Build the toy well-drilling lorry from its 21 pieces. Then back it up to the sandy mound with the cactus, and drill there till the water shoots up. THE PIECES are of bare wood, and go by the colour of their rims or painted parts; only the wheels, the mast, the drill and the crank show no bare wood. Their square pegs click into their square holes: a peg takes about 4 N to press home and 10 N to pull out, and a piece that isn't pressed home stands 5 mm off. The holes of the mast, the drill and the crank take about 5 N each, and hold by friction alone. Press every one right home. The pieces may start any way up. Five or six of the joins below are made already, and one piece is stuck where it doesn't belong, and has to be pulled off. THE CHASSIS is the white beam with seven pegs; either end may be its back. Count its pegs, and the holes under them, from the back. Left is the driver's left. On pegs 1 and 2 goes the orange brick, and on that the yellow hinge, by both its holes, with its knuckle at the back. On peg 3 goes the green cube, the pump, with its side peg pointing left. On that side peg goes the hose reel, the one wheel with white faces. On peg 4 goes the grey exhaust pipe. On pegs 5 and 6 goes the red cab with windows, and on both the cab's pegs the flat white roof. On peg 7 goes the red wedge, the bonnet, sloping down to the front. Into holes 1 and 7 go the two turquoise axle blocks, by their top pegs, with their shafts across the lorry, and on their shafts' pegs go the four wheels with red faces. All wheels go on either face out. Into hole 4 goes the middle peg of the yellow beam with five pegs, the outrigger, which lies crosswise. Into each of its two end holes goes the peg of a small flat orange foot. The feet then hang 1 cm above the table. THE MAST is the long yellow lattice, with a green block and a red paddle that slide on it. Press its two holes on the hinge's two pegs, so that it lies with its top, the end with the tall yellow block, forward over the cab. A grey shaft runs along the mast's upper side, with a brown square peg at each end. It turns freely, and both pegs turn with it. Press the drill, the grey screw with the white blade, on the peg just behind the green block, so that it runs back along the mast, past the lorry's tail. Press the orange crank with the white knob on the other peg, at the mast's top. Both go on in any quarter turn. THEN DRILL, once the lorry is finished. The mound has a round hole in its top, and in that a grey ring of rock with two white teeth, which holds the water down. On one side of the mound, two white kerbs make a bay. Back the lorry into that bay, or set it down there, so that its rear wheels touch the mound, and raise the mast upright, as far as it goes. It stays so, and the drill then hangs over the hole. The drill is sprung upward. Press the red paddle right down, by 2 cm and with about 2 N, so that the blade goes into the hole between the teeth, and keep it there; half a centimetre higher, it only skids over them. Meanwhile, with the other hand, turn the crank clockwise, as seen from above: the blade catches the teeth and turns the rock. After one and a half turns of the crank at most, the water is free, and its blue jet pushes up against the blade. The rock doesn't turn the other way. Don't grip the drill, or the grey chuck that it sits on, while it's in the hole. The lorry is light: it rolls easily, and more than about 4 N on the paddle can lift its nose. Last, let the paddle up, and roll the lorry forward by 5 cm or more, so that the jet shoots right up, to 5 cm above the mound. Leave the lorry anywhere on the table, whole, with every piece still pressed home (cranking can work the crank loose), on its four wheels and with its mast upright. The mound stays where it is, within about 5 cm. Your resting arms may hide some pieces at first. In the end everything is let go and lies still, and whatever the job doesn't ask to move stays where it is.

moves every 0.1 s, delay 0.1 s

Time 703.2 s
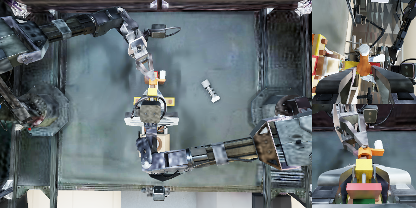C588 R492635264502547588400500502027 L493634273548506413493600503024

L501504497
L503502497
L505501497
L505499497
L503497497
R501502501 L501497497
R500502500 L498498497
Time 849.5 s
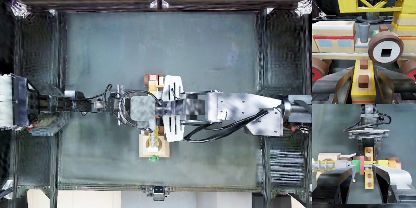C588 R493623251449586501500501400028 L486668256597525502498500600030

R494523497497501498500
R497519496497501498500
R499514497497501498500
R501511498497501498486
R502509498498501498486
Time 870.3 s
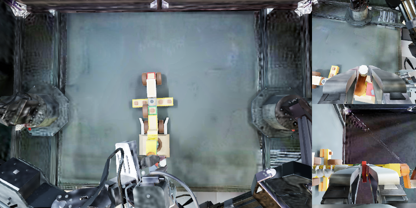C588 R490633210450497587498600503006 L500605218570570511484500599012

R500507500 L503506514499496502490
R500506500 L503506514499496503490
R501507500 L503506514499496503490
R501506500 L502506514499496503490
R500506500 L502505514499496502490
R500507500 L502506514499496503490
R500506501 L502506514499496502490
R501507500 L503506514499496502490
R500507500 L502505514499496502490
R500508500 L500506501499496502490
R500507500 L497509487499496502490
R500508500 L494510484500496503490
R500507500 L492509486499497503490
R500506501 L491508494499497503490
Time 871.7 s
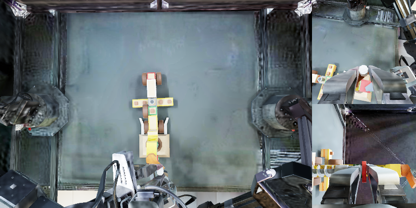C588 R490633210450497586499600503006 L498605212570570512484499599012

R500504503 L489507497499496503490
R499503504 L485508499499497503490
R499503504 L481507501498497503490
R499502505 L486507504498497503490
R499502505 L492507504498497503490
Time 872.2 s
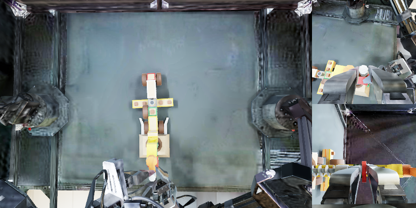C588 R490634209449497586499600503006 L493605209570570513483499599012

R499502505 L497508505499497503490
R499502505 L497507504498497503490
R499502505 L498507506499497503490
R499502505 L497506506498497503490
R499502505 L498506505498497503490
R500502504 L497507505498497503490
R499501505 L498507506499497503490
R499501505 L498506505498497503490
R499501504 L498507505499497503490
R499501505 L497507505499497503490
R499501504 L497507505499497503490
R499501504 L498507505498498503490
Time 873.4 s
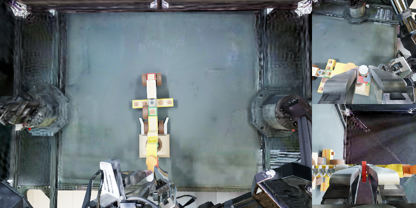C588 R490634209449497586499600503006 L493605209570570513483499598012

R499501505 L498507505498498503490
R499502504 L498507505499498503490
R499501505 L498507505498497503490
R499501505 L492507507498497503490
R499501505 L486506509498497503490
R500501504 L482507513499498503490
R500501503 L483507516499497503490
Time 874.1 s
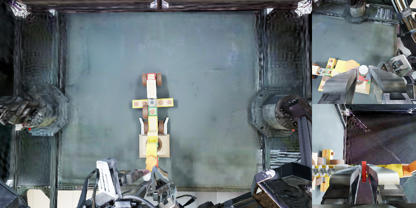C588 R490634209449497586499600503006 L490605210571570513483499599012

R500500503 L486506519498497503490
R500501503 L489506522498497503490
R501501502 L493507525499497503490
R502501502 L496507527499497503490
L498507522499496504490
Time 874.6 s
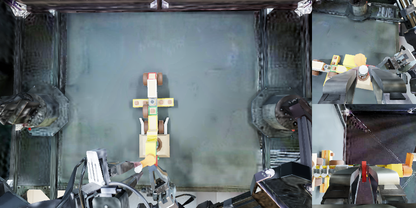C588 R490634210449497586499600503006 L485605215571569512484499599012

R502501501 L500507517499496503490
L500507515499495503490
L500507514499495504490
L500508514499495504490
L500507515499495503490
L500507514499496503490
L500506514499495503490
L500507514499495503490
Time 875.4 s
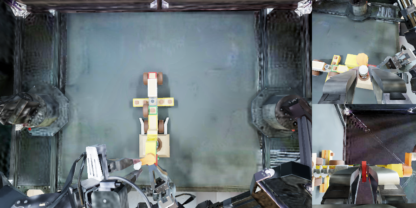C588 R490634210450497586499600503006 L485605216571570511485500599012

L500507514499495503490
L500507513499495504490
L500507513499495504490
L500507514500495503490
L500506513499496503490
L500507514499496504490
L500507514499495504490
L500507514499495503490
L500506514499495503490
L503507519499495503490
R501499499 L505507526499495503490
R501499498 L510507529500495503490
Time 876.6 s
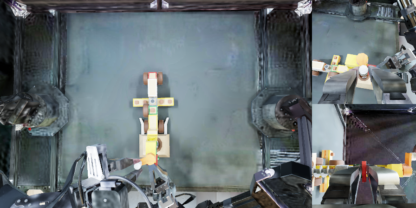C588 R490634210450497586499600503006 L485605216571570510486500599012

R500500498 L513507532500494503490
R501499497 L518508533500493503490
R500500497 L523508533500492503490
R499500497 L527508532501492503490
R498501496 L529507529501492503490
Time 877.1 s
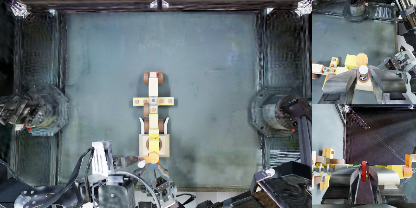C588 R491634211452497588498600502006 L488605217571570507489502599012

R497500496500497499495 L523508529501492503490
R495501497501497498494 L517508532501491503490
R494501498501497499494 L513508532500491502490
R493501498501497499494 L512508533501491502490
R493501498501497499494 L512509532501491502490
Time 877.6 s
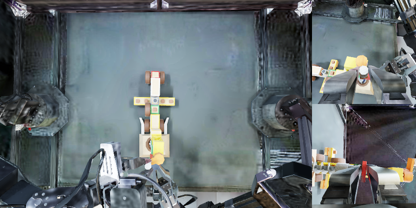C588 R492634211452498588499600502007 L492604216571571507489501599011

R493501497501497499494 L512509533501491502490
R493501498501497499494 L512509532501492502490
R493501497501497499494 L512509533501491502490
R493501498501497499494 L512509532501491502490
R493501497501497499494 L512508533501491502490
R493501498501497499494 L512509533501491503490
R493501497501497499494 L512509533501492502490
R493500497501497499494 L511508533501491502490
R493500498501497499494 L511508532501492502490
R493501498501497498494 L512509533501491502490
R493501498501497499494 L512510533501491503490
R493501498501497499494 L511509532501492503490
R492500498501497499494 L511509532501492503490
R493501498501497499494 L511509533501491503490
R500500500500500500494 L500500500500500500490
L500500500
L502501504
L502502508
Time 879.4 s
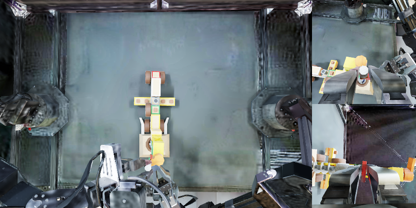C588 R492634210452498588499600502007 L492604216571570506490501600011

L502502508
L502501508
R498499500500500499494 L499502508500497501490
R497499498499499498494 L497502508500496501490
R496500497499499497494 L494503508500495502490
R495499496499499496494 L492503509499494502490
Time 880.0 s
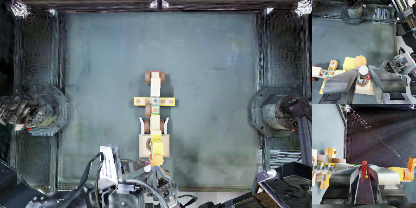C588 R492634210452498588500600502007 L491604215571570507490500600011

R494499497498499496494 L491502510499493502490
R495499495498499496494 L491503510499494502490
R496500493498498496494 L491504511500494502490
R496500493499499496494 L491504511499494502490
R498499494 L494504510499494503490
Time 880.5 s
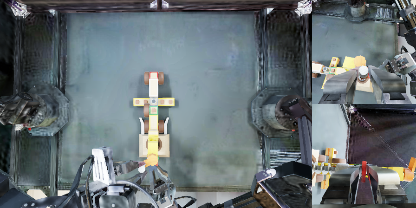C588 R490634210451503587505600500007 L488604215571570510486500599011

R499499494 L497503511499495502490
R500499495 L498503510499496502490
R500499494 L499503509499497502490
R500498495 L499503509499497502490
R500499495 L499504510499496502490
R500499494 L499503509499497502490
R500499494 L499503510499497502490
R500499494 L499503510499497502490
R500498494 L499504510499497503490
R500499495 L499504510499496503490
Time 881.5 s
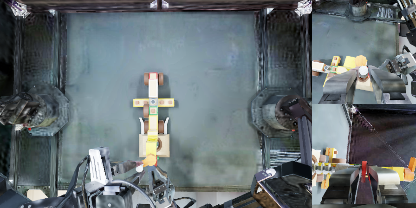C588 R489634210451504587507600499006 L487605215571570511485500599011

R500498495 L499504509499496502490
R500499495 L500503510499496502490
R501499491 L498503513499497502490
R502499488 L496503517500497502490
R502499489 L496503521500497502490
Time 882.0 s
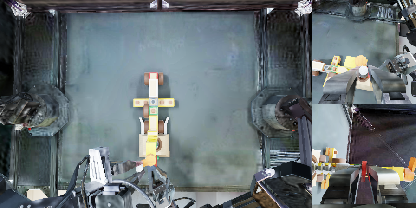C588 R489634210452504587507600499006 L486605215571570511485500599011

R501499490 L498504523499496503490
R501498489 L500503524499496503490
R501499491 L502503525499496502490
R500498491 L504504526499495502490
R500500491 L506504527499495502490
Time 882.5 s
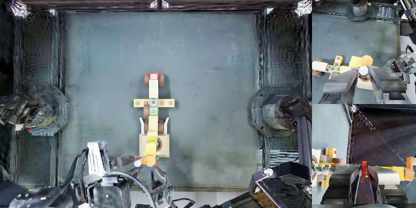C588 R489634209453504588507600499006 L486604219571570510486500599011

R499500491 L508504526499495502490
R499499492 L509504525499495502490
R499499492 L507504521499495502490
R499499492 L506503518500495502490
R499499492 L505503517500495502490
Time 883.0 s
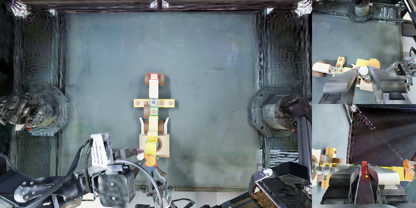C588 R489634209453504588507600499006 L487605222570570510486500599011

R499499492 L505504517500495502490
R499499492 L505504517500495502490
R499499493 L505504516500496502490
R500500494 L504503515499496502490
R500499494 L504503516499495502490
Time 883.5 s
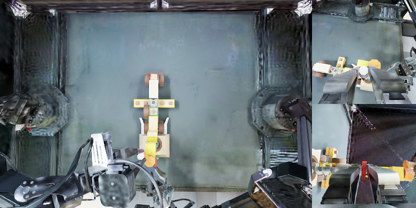C588 R489634209453504588507600499006 L488605222570570510486500599011

R500499493 L504504516499495502490
R500500494 L504503516499495502490
R500499494 L504502516499495502490
R500499494 L504503516499495502490
R500499494 L505503516499495502490
R500499494 L504504515500495502490
R500499494 L504504515500495502490
R500499493 L504504515500495502490
R500499494 L504503516499495502490
R499499494 L508503518499495502490
R499499495 L512503519499495502490
R499499496 L514503520499495502490
R499499496 L516503519499495501490
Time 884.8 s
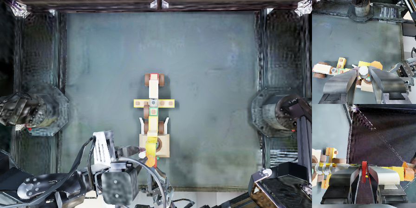C588 R489634209453504588507600499006 L489605223570571510486500599011

R498499498 L517503516499495501490
R498499499 L517503515499495502490
R499499499 L517502513499495502490
R499499501 L516502511499496502490
L512501511499496501490
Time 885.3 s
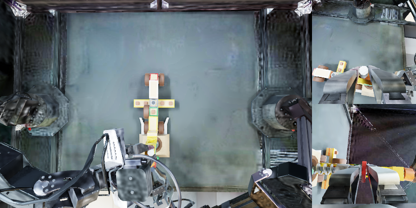C588 R489634209452504588507600499006 L494605224570571511486499599011

R499498499 L508501513498496501490
R499498499 L506501514498495501490
L505501513498495501490
R500498499 L505501513499496501490
R500498499 L505500514499495501490
L505500514499495501490
L505501514499496501490
R499498500 L505500514499496501490
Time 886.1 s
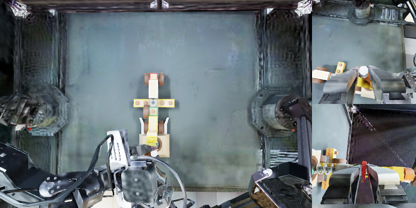C588 R488634209452504588508600500006 L496605224570571511486499599011

L504501514499496501490
L504501514499495501490
R499498499 L504501513499496501490
L505501514499496501490
L505500514499496501490
L505500514499495501490
L504501514498496501490
L504501514499496501490
L504501514499495501490
L505501514499495501490
L504500514499496501490
R501499501 L507501513499495501490
R503499503 L510501509499496501490
R503499504 L512501507499496501490
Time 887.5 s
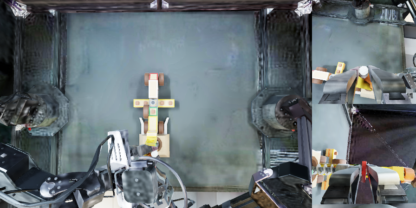C588 R488634209451504587507600499006 L496605223570571511486499599011

R502499503 L512500506498496501490
R502500503 L511500503498496501490
R502499503 L511500502498496501490
R502499503 L509501500499496501490
R502499502 L508500500498496501490
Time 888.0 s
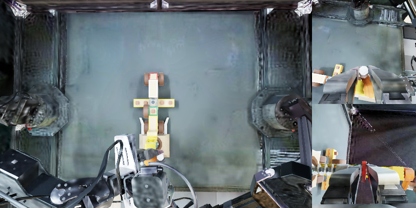C588 R489634209451504587507600499006 L499606221570571511485499599011

R502500503 L506500499499496501490
R502499504 L505500499498496501490
R502500502 L503500498498496501490
R503499502 L502500498498496501490
R503500503 L502500502499497501490
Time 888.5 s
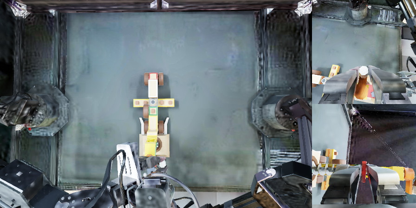C588 R489634209450504586507600499006 L500606217570571512484499599011

R503499503 L502500504499497501490
R502499503 L502498507498497501490
R502499503 L502499508498497501490
R502500503 L503500508498496501490
R502500503 L503500509499496501490
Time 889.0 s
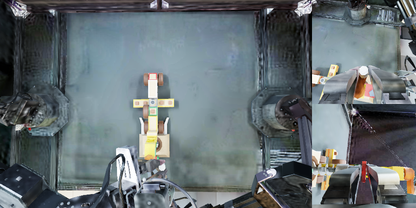C588 R489634209449504586507600499006 L500606216570571512485499599011

R502499503 L503500509499497501490
R502499504 L503500509499497501490
R502499504 L503500509498497501490
R502500503 L503500509498497501490
R502500503 L503499509499497501490
R502499503 L503500509498497501490
R502499503 L503500509499497501490
R502499504 L503500509499497501490
R502499503 L503500509499497501490
R502499503 L501500506499497501490
R502499504 L500500502498497501490
R503499503 L498500501499497501490
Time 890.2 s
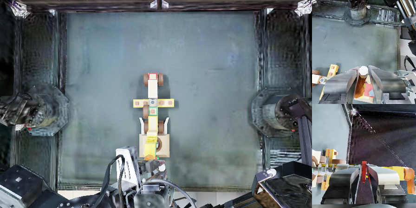C588 R489634209449504586507600499006 L500606215570571512485499599011

R503500503 L496500499499497501490
R503499502 L495500501499496501490
R503500503 L493500502498496501490
R503500502 L492500504498496501490
R503500502 L490500505498497501490
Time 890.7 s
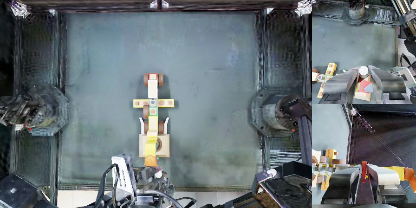C588 R489634209449504586507600499006 L498605211570570512484499599011

R503499502 L489501507499497502490
R503499502 L489501508499496502490
R503499502 L488502510499496502490
R503500501 L488501512499496502490
R503499501 L492502512498496502490
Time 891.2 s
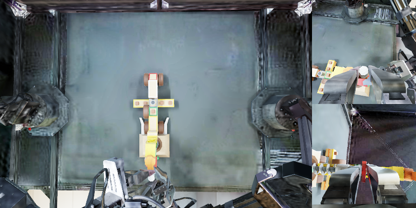C588 R489634209450504586507600499006 L493605210570570512485499599011

R503500501 L496502512498496501490
R503500501 L499502512499496502490
R502500501 L500503512499496502490
R502500501 L500502511499496502490
R502500501 L500502511499496502490
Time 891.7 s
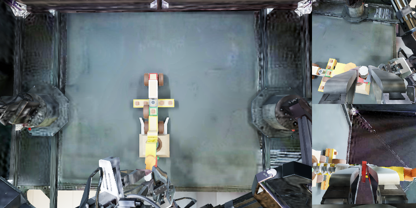C588 R489634209450504586507600499006 L492605210570570511485499599011

R502499500 L501502511499496502490
R502500501 L500503511499496502490
R502500501 L501502511499497502490
R502499500 L500502511499496502490
R502500500 L501502511499496501490
R502500501 L501502511499497502490
L500503511499497502490
R502499500 L500503511499496502490
L501502512499496502490
L500502511499497502490
R502499501 L501502511499496502490
L501502511499496502490
R502500500 L497502512499496502490
L493503513499496502490
R502499500 L491502516499496501490
R501499499 L490502517498496501490
L492502518499497502490
R501500499 L492503518499497502490
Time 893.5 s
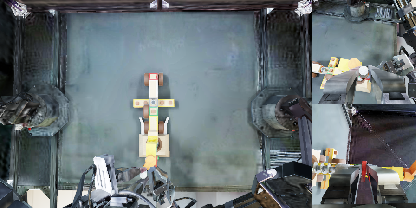C588 R489634209450504587507600499006 L489605212571570512484499599011

L494503519499497502490
R500500498 L495503521498496502490
L495503521499496502490
L496503522499496502490
R500500498 L498503522499497502490
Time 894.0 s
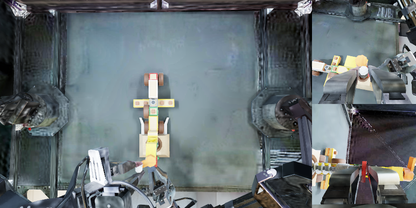C588 R489634209450504587507600500006 L486605215571570511485500599011

R500500498 L499504522499497503490
R500502499 L500503519499496502490
R500502498 L500503517499495502490
R500502499 L500503515499496502490
R500502499 L500503514499496502490
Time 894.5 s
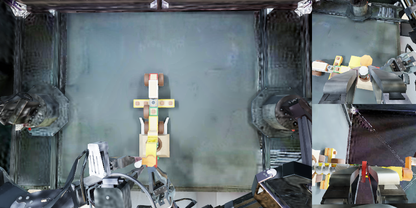C588 R489633209451504587507600499006 L486605218571570511485500599011

R500502499 L500503514499496502490
R500503499 L500503514499496502490
R499502499 L499504514499496503490
L500503515500495503490
R500502499 L500504515500495502490
R500502499 L500503514499495502490
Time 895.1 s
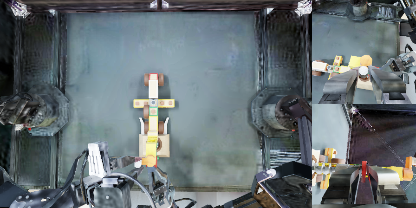C588 R489633209451504587507600499006 L486605218571570510486500599011

R500502499 L500504513499496502490
L501503514499496502490
R500501498 L500503513499496502490
L500503514499495502490
L500503514500495502490
L500503514500496502490
L500503514499496502490
L500503513499496502490
L500503514499496502490
L500503514499496502490
L500503514500496502490
L500503513500496502490
L500503514500496502490
L501504518500496503490
L503503522499496502490
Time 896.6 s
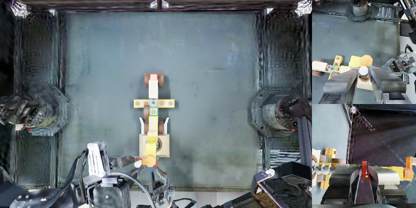C588 R489634209451504587507600499006 L486605218571570510486500599011

R500501500 L505504525499495503490
R499500500 L506503526499495502490
L508503526500495502490
L509502524500495502490
L508503521500495502490
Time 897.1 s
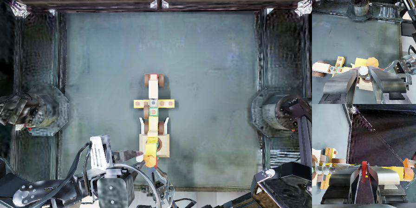C588 R489634209451504587507600499006 L487605221570570510486500599011

L506504519499495502490
L505502518499495502490
L505503517500495502490
L505503517500495502490
L504502516500495502490
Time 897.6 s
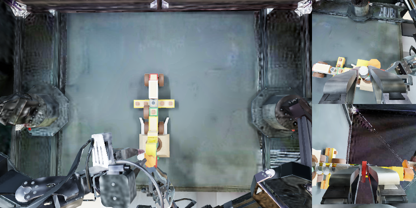C588 R489634209451504587507600499006 L488605222570570510486500599011

L504503516500495502490
L504504516500495502490
L505503517500495502490
L504502516499495502490
L505503516500495502490
L505503517500495502490
L505503517500495502490
L504502516500495501490
L504502517500495501490
L505503517500495502490
L505503516500495502490
L504502516499495502490
L505503516499495502490
L505503517500495502490
L504503516500495502490
L504503516500495502490
L504503516500495502490
L505503517500495502490
L503502513500496501490
L502502508500498501490
L502502509500497501524
L502502510500497501524
L502502510499497501518
L502502511499497501500
L502502511499497501500
L502502512499496502500
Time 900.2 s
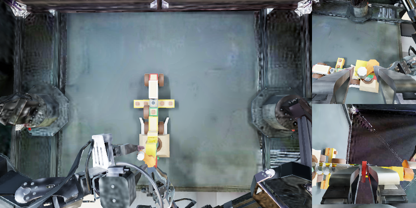C588 R489634209451504587507600499006 L488604221571570509487500599033

L501503512499496502500
L501503512500496502500
L501503513500496502500
L497492512500496502500
L493481510499496502500
L479472524499498501500
L466469538498499501500
L455477551498500501500
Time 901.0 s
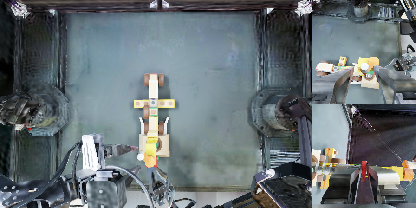C588 R489634209451504587507600499006 L483598223571570508489499599033

L450490560498499502500
L444502556498500501500
L440508552498501500500
R500497500 L440515542498502499500
R500493501 L441520535498502498500
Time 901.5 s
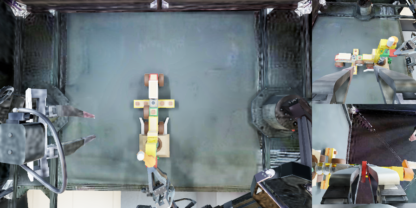C588 R489634209451504587507600499006 L459593243573568502497500600033

R500489501 L450523525498501498500
R500486501 L458524519499500497500
R501484502 L470522512499500499500
R501484502 L479520509499499500500
R501488502 L490515505498498501500
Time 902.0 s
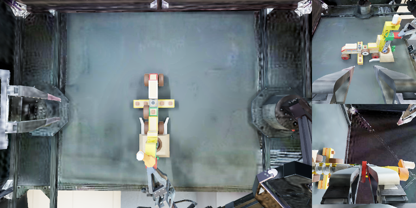C588 R489631209451504587508600500006 L439598251579561499504498600033

R501492502 L497512504497498503500
R501494502 L502509503497498504500
R501495502 L503508504497497504500
R501495502 L503508503498497504500
R501495501 L503509504498497504500
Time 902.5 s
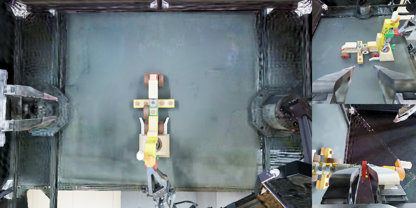C588 R489629209450504587507600500006 L436600251580560498504498600033

R501495501 L503508503498498504500
R501497501 L503508503497497504500
R501497501 L503508504498497504500
R501497501 L503508504498497504500
R500497501 L502507504498497504500
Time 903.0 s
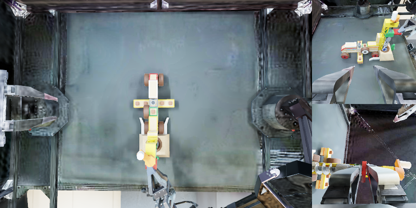C588 R489629209450504587507600499006 L436600251580560498504498600033

R500497501 L503508503497497504500
R500497501 L503508503497497504500
R500497501 L503508503497497504500
R501497501 L503508503498497504500
R501497500 L502508503498497504500
R500497501 L503508503498498504500
R500497502 L503508503497498504500
R500497501 L503507503497497504500
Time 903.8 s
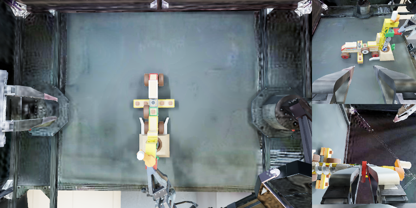C588 R489629209451504587507600499006 L436600251580560498505498600033

R501496501 L503507504497497504500
R500497501 L503508504498497504500
R500496501 L503508503498497504500
R500496501 L503507504498497504500
R500497501 L503507503498498504500
